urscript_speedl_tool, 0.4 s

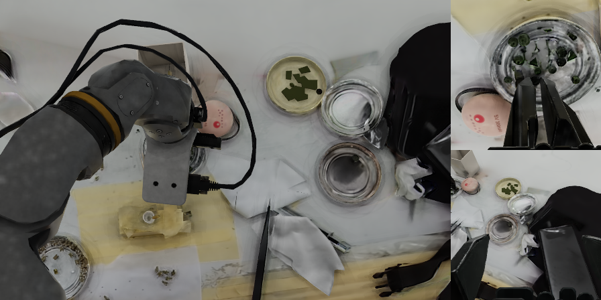R 279 523 107, -43 57 70, 86 3 50, 82. L -60 698 204, 2 100 7, -100 1 9, 6. Camera 711, 0 96 27, 100 0 0

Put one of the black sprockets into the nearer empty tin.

speedl(in_tool([0.000, 0.000, 0.000, 0.00, 0.00, 0.00]), a=5) # right
rq_move(0) # right
speedl(in_tool([-0.005, -0.002, -0.063, 0.02, -0.04, 0.01]), a=5) # left
rq_move(255) # left
